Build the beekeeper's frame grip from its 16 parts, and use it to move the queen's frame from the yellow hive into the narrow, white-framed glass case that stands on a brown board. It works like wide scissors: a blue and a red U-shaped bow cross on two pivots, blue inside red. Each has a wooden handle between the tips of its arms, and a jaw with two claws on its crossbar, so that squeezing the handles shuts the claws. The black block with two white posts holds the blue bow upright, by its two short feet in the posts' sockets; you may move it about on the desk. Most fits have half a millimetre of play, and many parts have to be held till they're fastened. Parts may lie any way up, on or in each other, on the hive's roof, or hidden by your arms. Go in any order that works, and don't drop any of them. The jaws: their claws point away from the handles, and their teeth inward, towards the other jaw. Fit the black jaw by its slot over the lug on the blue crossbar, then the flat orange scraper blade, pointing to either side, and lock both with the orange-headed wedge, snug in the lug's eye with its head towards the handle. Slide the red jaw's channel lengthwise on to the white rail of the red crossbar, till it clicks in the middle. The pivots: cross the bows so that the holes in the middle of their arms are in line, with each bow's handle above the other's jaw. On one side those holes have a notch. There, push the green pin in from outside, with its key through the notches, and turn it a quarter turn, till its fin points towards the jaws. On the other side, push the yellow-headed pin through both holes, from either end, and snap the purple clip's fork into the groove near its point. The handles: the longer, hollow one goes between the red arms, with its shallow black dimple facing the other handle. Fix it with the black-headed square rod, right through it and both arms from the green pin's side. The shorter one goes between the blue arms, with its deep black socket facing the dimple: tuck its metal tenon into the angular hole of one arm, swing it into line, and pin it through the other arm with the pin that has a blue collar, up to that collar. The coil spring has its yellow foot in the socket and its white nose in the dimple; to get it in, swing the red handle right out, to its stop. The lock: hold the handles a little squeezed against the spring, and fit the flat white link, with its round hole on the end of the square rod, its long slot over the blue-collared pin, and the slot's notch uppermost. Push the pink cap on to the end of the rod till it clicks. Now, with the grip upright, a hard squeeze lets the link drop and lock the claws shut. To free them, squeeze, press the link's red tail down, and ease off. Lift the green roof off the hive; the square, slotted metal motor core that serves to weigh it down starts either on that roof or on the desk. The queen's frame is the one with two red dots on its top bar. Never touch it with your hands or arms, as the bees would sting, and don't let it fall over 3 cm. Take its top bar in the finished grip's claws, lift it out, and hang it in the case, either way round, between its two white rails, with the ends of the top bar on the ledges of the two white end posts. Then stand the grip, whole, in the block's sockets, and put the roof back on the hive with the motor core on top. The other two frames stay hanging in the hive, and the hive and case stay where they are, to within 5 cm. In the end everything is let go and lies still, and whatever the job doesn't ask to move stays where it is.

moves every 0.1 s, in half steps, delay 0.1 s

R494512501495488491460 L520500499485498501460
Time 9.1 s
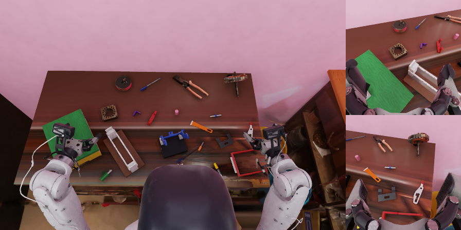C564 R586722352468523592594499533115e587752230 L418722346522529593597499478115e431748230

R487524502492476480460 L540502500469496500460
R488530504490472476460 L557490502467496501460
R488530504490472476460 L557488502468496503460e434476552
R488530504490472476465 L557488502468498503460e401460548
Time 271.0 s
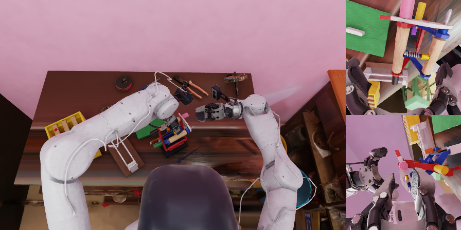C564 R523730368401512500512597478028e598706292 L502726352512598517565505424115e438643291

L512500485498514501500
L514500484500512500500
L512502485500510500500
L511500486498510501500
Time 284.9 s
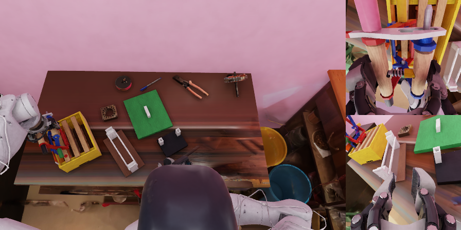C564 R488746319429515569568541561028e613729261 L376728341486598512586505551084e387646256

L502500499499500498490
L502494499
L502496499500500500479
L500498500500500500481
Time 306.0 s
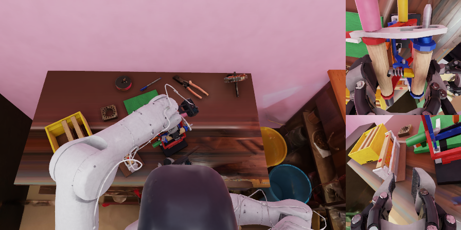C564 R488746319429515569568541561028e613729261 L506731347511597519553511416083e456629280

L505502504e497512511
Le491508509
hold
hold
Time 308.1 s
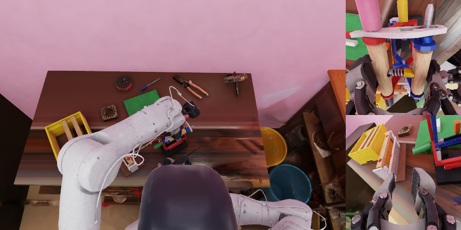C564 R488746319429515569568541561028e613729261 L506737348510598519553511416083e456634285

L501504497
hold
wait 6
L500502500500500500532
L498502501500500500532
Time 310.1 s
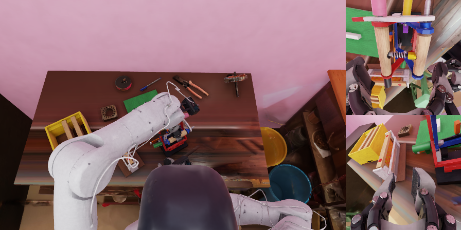C564 R488746319429515569568541561028e613729261 L503725348508598520561512421078e452629281

L475476535506466495460e476504506
L474490538505464493460
L474492538504462494470
L473496539504462495485
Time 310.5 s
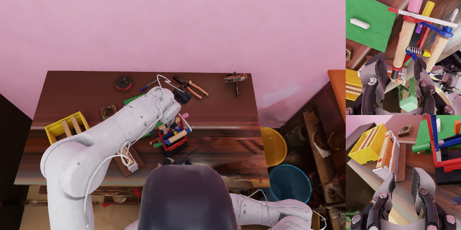C564 R488746319429515569568541561028e613729261 L499723354506597525577511438033e450630282

L471500540504464495495
L469508541504464495500
L468512543504462495500
L467522541504462495500e486528525
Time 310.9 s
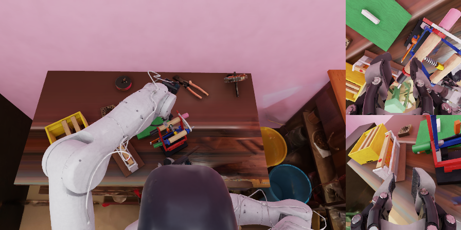C564 R488746319429515569568541561028e613729261 L492724362501596529591511461029e449633284

L467528541504464495500e484534526
L467538541504464494500
L466540544504464494500
L462546544504462494500
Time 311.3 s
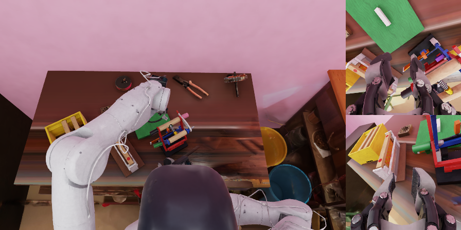C564 R488746319429515569568541561028e613729261 L484732372496595532599508490029e447641290

L462546544504462495500
L466550542504464495500
L469554541504464495500
L483536524503478496500
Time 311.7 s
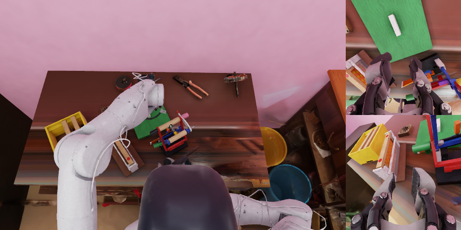C564 R488746319429515569568541561028e613729261 L477742379490594533599505514029e447650295

L486540521501480497500
L486546525503474496500
L488550520503478496500
L496542513503484496500
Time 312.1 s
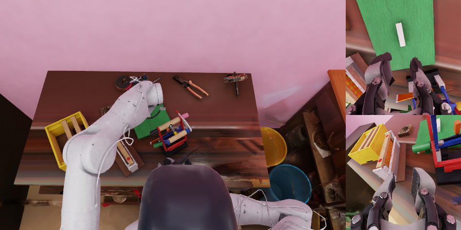C564 R488746319429515569568541561028e613729261 L474750383487594532596504528029e448657297

L499536512501486497500
L499534507501488497500
L501526506501490497500
L500520504501492497500
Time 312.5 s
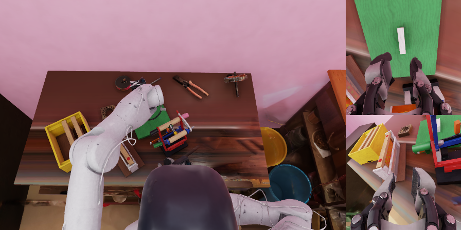C564 R488746319429515569568541561028e613729261 L473757385486594532593502537029e449664299

L501516506
L502514504500496500500
L502512504502494499500
L500514504502494499500
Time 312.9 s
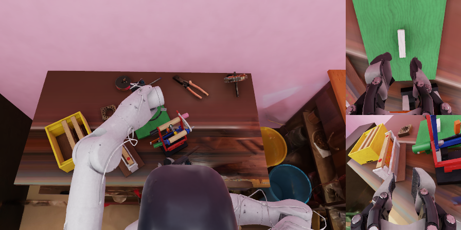C564 R488746319429515569568541561028e613729261 L473760385485593532592501540029e450667300

L500514504499494498500
L502506504
Le511496499
hold
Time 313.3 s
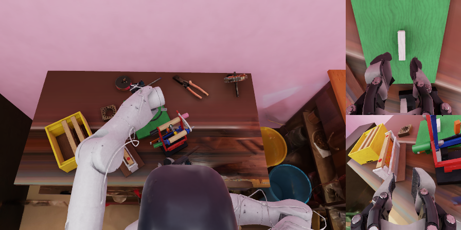C564 R488746319429515569568541561028e613729261 L473762385485594531591501542029e451669300

L498494505
L500494504
L502494504
L502494504
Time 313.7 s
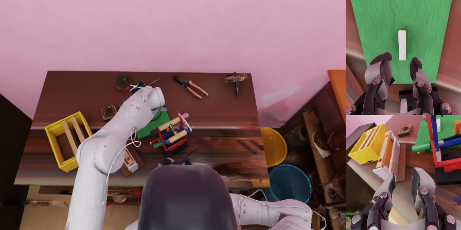C564 R488746319429515569568541561028e613729261 L473761386484594531591501542029e452670300

L502496504
L502496504
L501496502
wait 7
L497520508
L496536513
L494546510
L496538509501500502500
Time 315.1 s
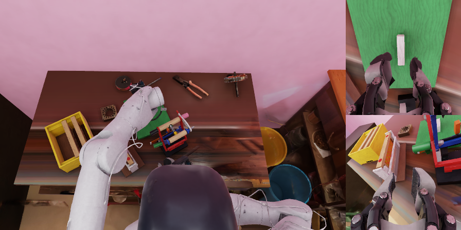C564 R488746319429515569568541561028e613729261 L472767388485594532591501542029e454674300

L496524506
L498520505
L496518506
L497520504
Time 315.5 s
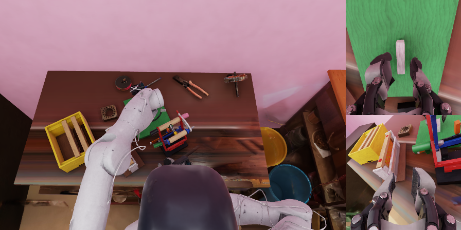C564 R488746319429515569568541561028e613729261 L471770389484593532591501542029e455679300

L497518504
L499514503
L498514501
L499514503
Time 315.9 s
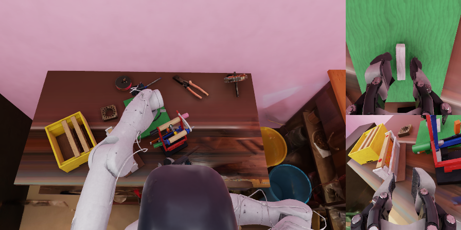C564 R488746319429515569568541561028e613729261 L471772390484593532591501542029e456683300

L498510501498500501471
L500506500498500501471
L500502500501500502483
L502502499501502502486
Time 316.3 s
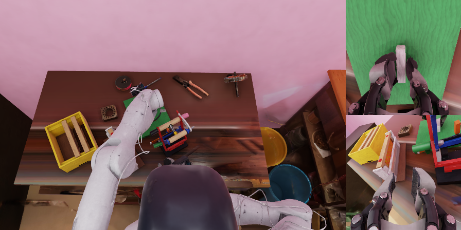C564 R488746319429515569568541561028e613729261 L471773391484593532591501542015e457685299

L501502497500502500486
L501502497500500500486
hold
hold
